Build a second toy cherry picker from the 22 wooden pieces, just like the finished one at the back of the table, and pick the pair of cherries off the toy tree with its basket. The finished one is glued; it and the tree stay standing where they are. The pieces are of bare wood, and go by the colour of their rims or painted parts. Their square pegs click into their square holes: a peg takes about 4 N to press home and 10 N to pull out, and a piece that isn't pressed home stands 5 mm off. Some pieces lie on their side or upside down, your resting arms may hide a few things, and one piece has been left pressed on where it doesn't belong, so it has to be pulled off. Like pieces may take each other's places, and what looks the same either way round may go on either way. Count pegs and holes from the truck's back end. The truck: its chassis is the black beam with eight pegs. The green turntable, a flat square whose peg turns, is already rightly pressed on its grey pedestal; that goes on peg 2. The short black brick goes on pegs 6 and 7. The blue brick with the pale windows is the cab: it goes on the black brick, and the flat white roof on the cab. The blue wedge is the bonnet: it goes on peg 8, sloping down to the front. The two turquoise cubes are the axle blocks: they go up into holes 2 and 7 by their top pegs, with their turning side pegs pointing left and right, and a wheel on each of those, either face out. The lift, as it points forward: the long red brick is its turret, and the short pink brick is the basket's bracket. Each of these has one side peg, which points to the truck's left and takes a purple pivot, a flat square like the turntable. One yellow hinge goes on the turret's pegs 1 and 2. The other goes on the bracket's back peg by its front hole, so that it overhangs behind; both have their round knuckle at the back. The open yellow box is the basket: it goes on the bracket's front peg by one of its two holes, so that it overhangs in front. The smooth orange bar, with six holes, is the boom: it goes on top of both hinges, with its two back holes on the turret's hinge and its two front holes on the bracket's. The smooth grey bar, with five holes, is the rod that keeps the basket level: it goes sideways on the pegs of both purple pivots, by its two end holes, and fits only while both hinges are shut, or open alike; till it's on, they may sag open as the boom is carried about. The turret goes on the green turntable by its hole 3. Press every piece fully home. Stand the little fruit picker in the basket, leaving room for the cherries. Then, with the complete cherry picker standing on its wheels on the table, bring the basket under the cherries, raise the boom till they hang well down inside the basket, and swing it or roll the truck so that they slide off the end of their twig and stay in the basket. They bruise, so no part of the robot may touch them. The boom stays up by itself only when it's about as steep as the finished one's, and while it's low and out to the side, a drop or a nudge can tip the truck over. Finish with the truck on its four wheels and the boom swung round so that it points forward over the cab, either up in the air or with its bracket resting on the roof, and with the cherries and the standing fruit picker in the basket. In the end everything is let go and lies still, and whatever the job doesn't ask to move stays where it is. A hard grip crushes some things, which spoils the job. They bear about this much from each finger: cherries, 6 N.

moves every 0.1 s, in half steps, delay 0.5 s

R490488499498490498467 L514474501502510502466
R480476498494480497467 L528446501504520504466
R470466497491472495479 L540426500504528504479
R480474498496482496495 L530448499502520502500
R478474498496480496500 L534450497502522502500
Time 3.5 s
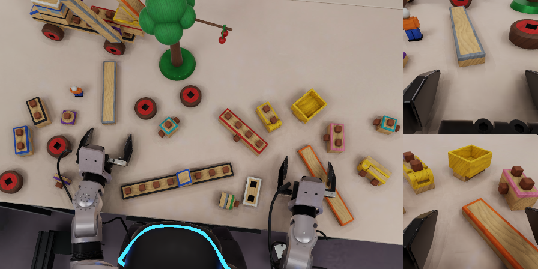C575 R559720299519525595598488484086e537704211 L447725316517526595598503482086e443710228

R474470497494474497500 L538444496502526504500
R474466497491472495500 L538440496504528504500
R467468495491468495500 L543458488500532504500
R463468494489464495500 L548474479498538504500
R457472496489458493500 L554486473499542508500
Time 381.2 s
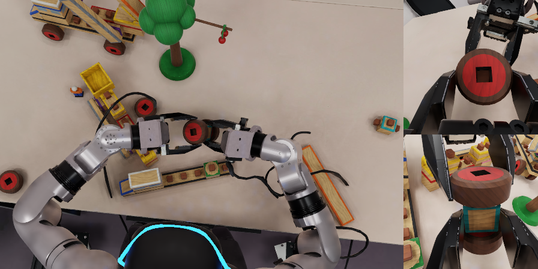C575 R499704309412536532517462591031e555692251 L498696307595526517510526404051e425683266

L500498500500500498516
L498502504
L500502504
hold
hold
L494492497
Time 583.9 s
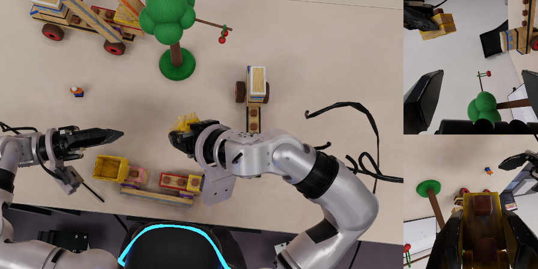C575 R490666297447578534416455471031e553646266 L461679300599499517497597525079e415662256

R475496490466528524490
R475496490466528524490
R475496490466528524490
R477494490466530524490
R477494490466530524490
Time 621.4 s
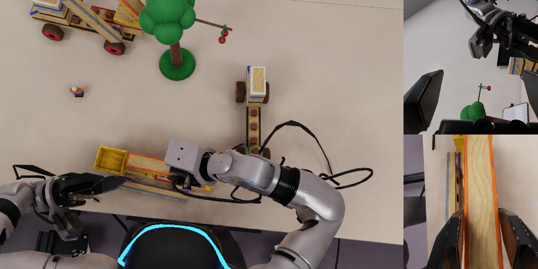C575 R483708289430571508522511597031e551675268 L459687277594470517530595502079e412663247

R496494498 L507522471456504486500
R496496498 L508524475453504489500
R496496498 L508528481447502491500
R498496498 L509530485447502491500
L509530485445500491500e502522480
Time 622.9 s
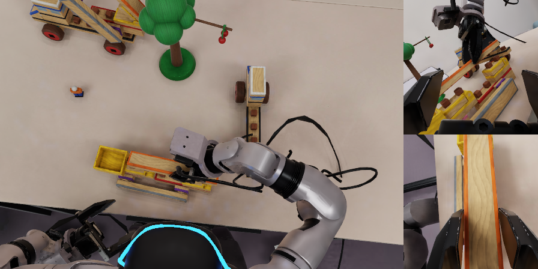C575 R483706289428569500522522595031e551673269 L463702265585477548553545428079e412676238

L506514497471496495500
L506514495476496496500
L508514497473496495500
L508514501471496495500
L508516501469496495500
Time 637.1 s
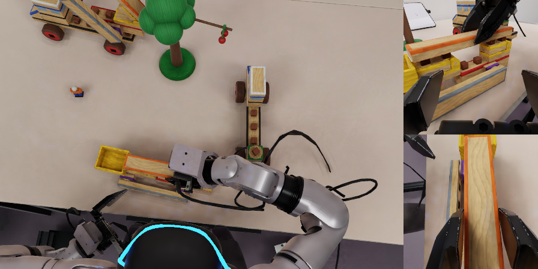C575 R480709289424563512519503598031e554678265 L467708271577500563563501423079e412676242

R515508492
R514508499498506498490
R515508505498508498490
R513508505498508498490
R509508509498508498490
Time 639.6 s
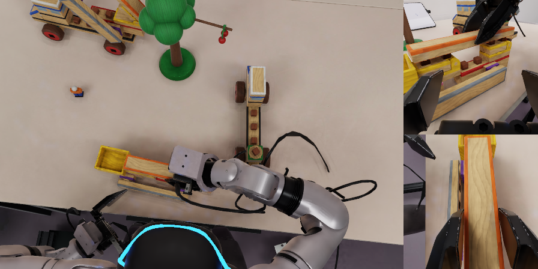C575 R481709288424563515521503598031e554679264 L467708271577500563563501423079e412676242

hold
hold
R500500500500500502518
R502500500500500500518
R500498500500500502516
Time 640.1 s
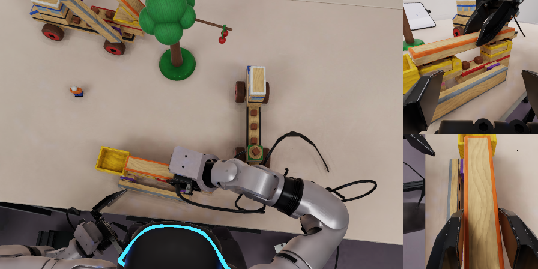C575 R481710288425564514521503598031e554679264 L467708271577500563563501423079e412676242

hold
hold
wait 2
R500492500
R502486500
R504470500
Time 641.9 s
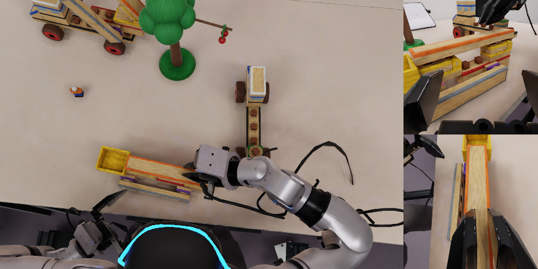C575 R491704287417555511516504599010e563675254 L467708271577500563563501423079e412676242

R516504498504496500500
R518504498
R516504498502498500500
R508502501
R504502502
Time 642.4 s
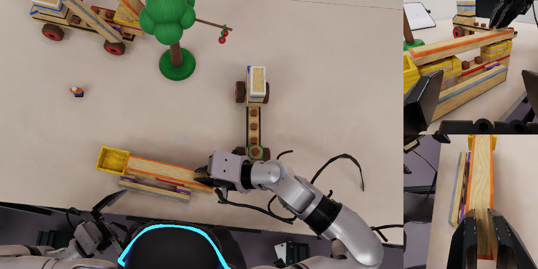C575 R496705285416553509511502599010e566674249 L467708271577500563563501423079e412676242

hold
hold
hold
hold
R504506502
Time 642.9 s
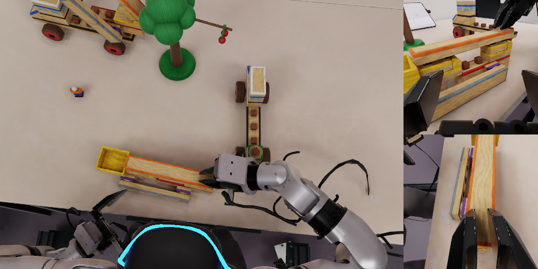C575 R498706285416553508509501600010e566674248 L467708271577500563563501423079e412676242

R504512502498502498500
R506516499
R504518498496500496500
R506522495495502494500
R508528495493502493500
R510530495491504493500
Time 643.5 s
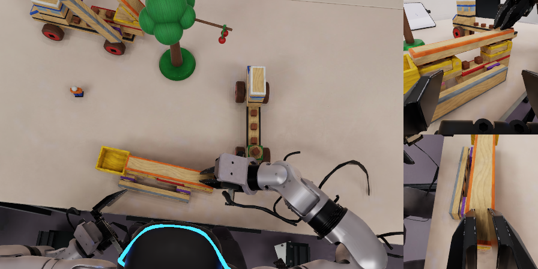C575 R499707285416553508510501599010e566674247 L467708271577500563563501423079e412676242

R511534493489504493500
R511538491489504493500
R513540491489504491500
R513538491489504489500
R515544490485506487500
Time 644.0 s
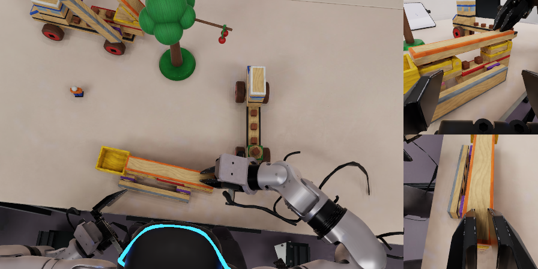C575 R498708285415553508509500600010e566675247 L467708271577500563563501423079e412676242

R517548490485506487500
R517548490485508487500
R519548488484508485500
R519546488484508485500
R519546490484508485500
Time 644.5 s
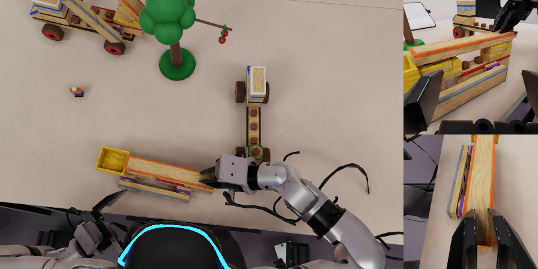C575 R498708285415552508508499600010e566675247 L467708271577500563563501423079e412676242

R519546488484508485500
R519546488484508485500
R519546488484508485500
R519546488484508485500
R519546488484508485500
R513532491489506491500
R505518493493504495500
R502500496496502496500
R502484498496502496500
R474478503
R445474510
R444478508
R446496505
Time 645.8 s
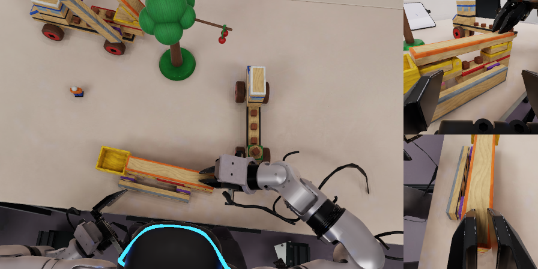C575 R498708285415551508508498600009e565676249 L467708271577500563563501423079e412676242

R439504510
R442502508
R451508511
R451506511
R445504510
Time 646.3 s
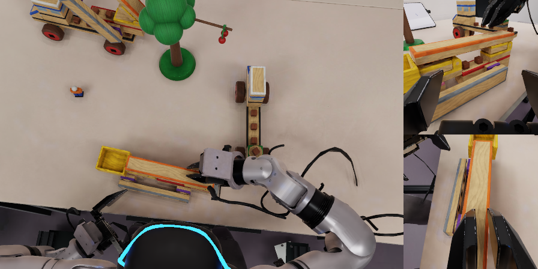C575 R490705287416554508509499600009e562677255 L467708271577500563563501423079e412676242

R469506507
R475506507
R475506507
R470504505
R476504504
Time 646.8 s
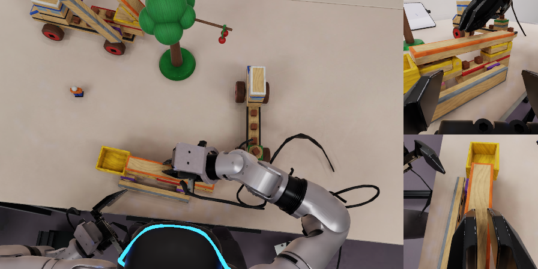C575 R477704290416553507508500600009e554680264 L467708271577500563563501423079e412676242

R481504506
R480502504
R482502504
R482502504e481510506
R484502504e484510504
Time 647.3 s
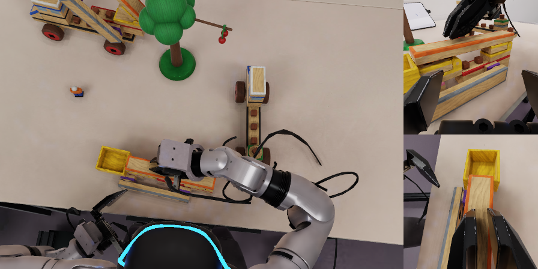C575 R471706291416553507509501600009e548682267 L467708271577500563563501423079e412676242

R490498505
R498498504
R498496502
R498496500
R498496500
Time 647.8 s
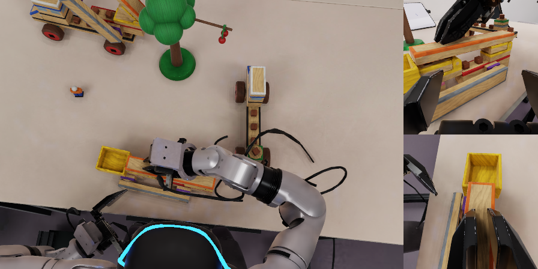C575 R467707291416553506509502600009e545683269 L467708271577500563563501423079e412676242

R496496500
R498496500
hold
hold
hold
R500506500
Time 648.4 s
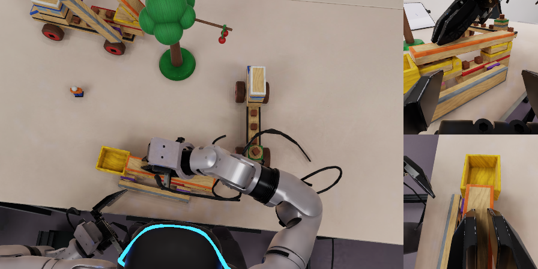C575 R468707292416554507509502600009e544683269 L467708271577500563563501423080e412676242

R502512500500502498500
R504518498
R508524495495502494500
R508526495493502495500
R510530495493502493500
R512536495491502491500
R513540493491502489500
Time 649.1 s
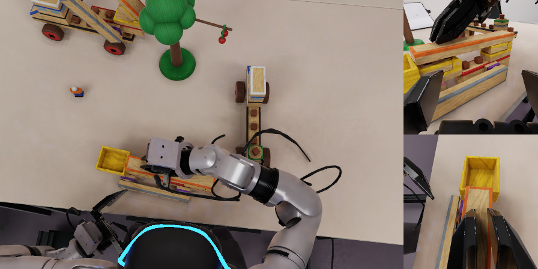C575 R467707292416554508509500600009e544683269 L467708271577500563563501423080e412676242

R515544492491502489500
R515548492489504489500
R515544492489504489500
R517544492489504487500
R519550490488504485500
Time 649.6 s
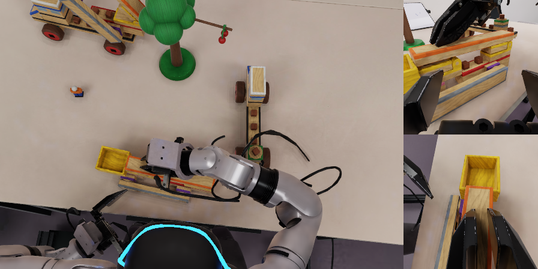C575 R467708292416553508509500600009e544684269 L467708271577500563563501423080e412676242

R519550490488504485500
R521556490486504483500
R523560490484506482500
R525560489484506482500
R525560489486506481500
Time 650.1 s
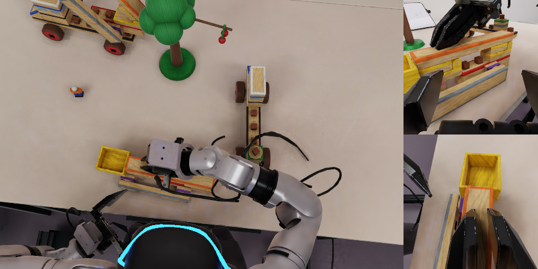C575 R467708292415553508509499600009e544684268 L467708271577500563563501423080e412676242

R525560489486506481500
R527560487486506481500
R527560487484506482500
R527560487484506480500
R527560487484506480500
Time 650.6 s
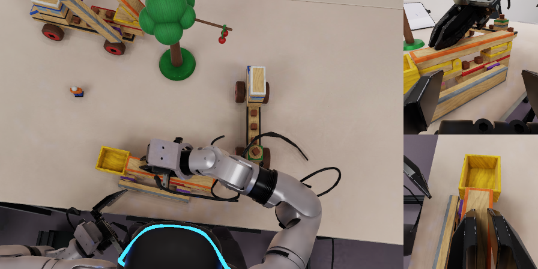C575 R466708292415552508508499600009e544684268 L467708271577500563563501423080e412676242

R527560487484506480500
R527560487484506480500
R517540490489504487500
R509520493493502493500
R505502493495502494500
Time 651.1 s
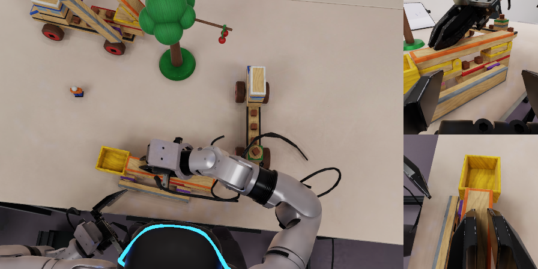C575 R466708292414551508508499600009e544684268 L467708271577500563563501423080e412676242

R504484496496502496500
R531476489494508505540
R555468484493512515540
R554470480494512517530
R552480477496508517511
R560492476497508512500
R570500477497510510500
R566498475501506508500
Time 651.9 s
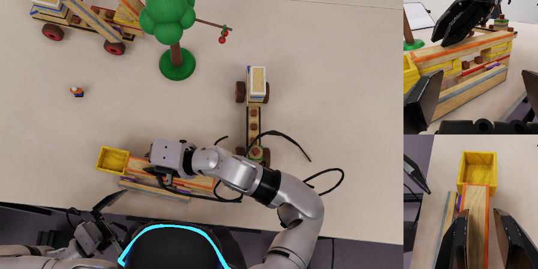C575 R473707292416553512514500599041e548684266 L467708271577500563563501423080e412676242

R562500478502502504500
R557500482
R543500488502500500500
R527512491502500498500
R517522492
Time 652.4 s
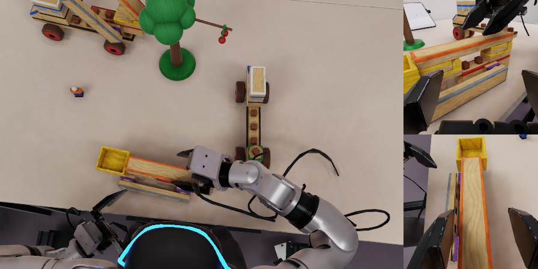C575 R487706288414547519523504597052e560682253 L467708271577500563563501423080e412676242

R513528493500498496500
R513530493
R511528493e499512490
R511528493496500496500
R510524495
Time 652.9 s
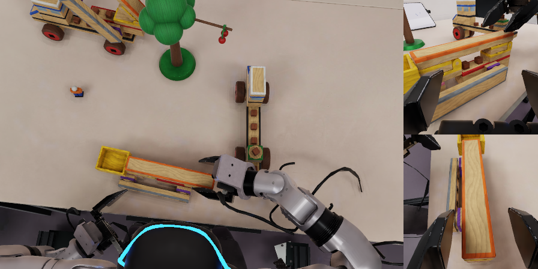C575 R496707286414547520523501597052e566679244 L467708271577500563563501423080e412676242

R510522497498500496500
R507520493
R505518493
R503512492
R503510494
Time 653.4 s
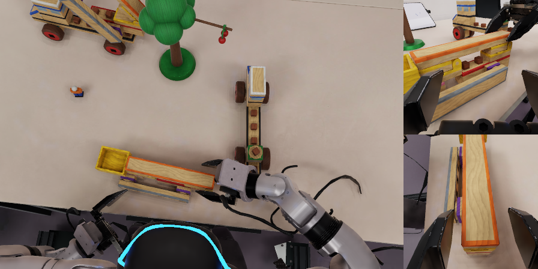C575 R498711285415549520522500598052e566681242 L467708271577500563563501423080e412676242

R501510492
R503510492
R501508494
R502504498
hold
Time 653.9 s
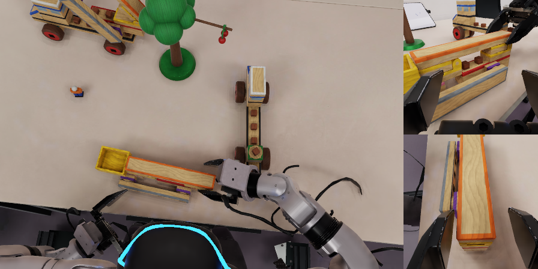C575 R499712286415550520522499598052e566681242 L467708271577500563563501423080e412676242

hold
hold
hold
R492506501500500498500
R486512503
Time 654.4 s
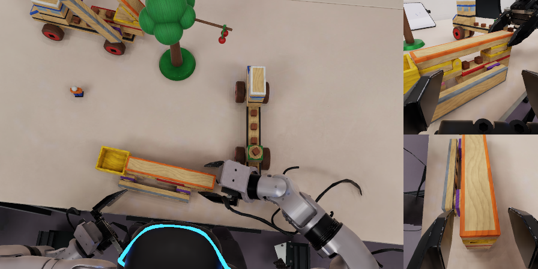C575 R499713285415550519522501597052e566682242 L467708271577500563563501423080e412676242

R480516504
R481514508
R483512508504500498500
R489508507
R488508505
R486506505
R486506505
R491504507
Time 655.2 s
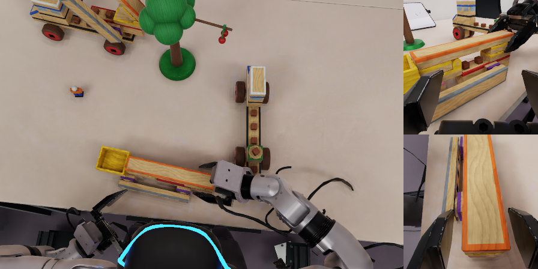C575 R495716285415550518522502598052e564684244 L467708271577500563563501423080e412676242

R494502505
R496500504502500498460
R496498504502500498460
R496498502502500500461
R496498502502500500469
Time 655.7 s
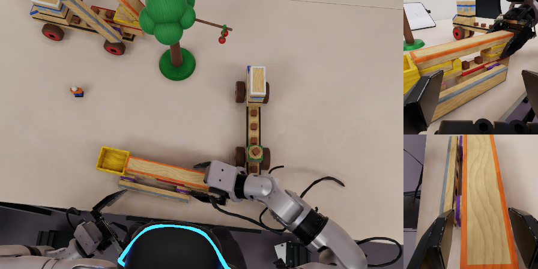C575 R493718285416551518521501598052e563686245 L467708271577500563563501423080e412676242

R498498502502500500469
R498498502502500500469
hold
hold
hold
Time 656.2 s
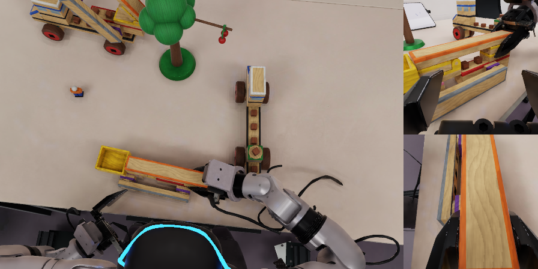C575 R493718286416552518522501598031e562686246 L467708271577500563563501423080e412675243

hold
L509474509498508504500
L516446518499516510500
L516444518495514511500
L528464523491520513500
L537480532490526517500
L541486544488532523500
L540492542486532523500
L541490544486534523500
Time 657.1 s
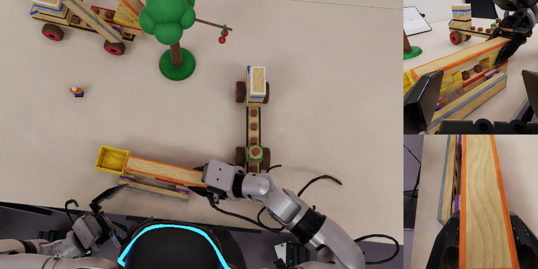C575 R493718286416552518522501598031e562686246 L469701274582504557557506418080e412668245

L541488544488534525500
L541486546490534525500
L541486546490536525500
L537486551493534527500
L535486553493534527500
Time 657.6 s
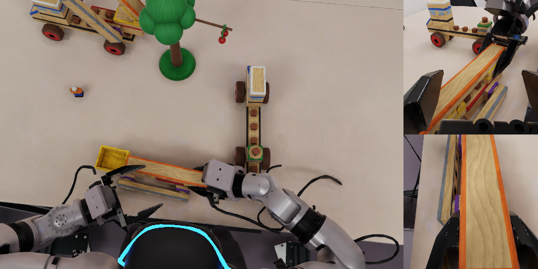C575 R493718286416552518522500598031e562686246 L477697282591521535534507406080e413660248

R502470498 L531484551494530525500
R504440498500502500490 L527482550494526523500
R504430496 L520480542498518518500
R517448474499510508490 L511484531501508510500
R544476457499518508490 L502486520
